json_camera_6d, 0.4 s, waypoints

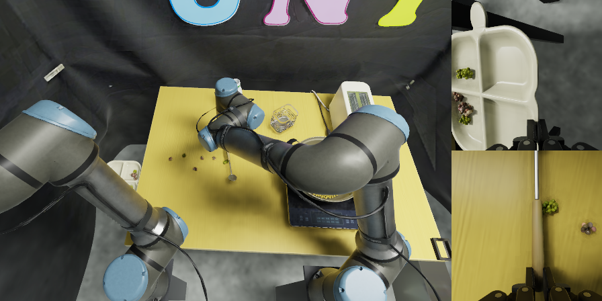R 3 -33 1112, 0 59 81, -99 11 -8, 12. L -516 96 1082, 49 45 75, -87 23 43, 5. Camera 986, 2 -50 -87
{"right": {"position": [0.003, -0.033, 1.112], "rotation": [0.142, 0.800, -0.583, -0.990, 0.114, -0.084], "gripper": 0.012}, "left": {"position": [-0.516, 0.096, 1.082], "rotation": [-0.018, 0.865, -0.501, -0.872, 0.231, 0.431], "gripper": 0.005}}

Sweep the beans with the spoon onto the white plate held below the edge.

{"right": {"position": [0.020, -0.029, 1.116], "rotation": [0.167, 0.800, -0.576, -0.986, 0.138, -0.094], "gripper": 0.000}, "left": {"position": [-0.516, 0.096, 1.082], "rotation": [-0.019, 0.864, -0.503, -0.872, 0.232, 0.431], "gripper": 0.000}}
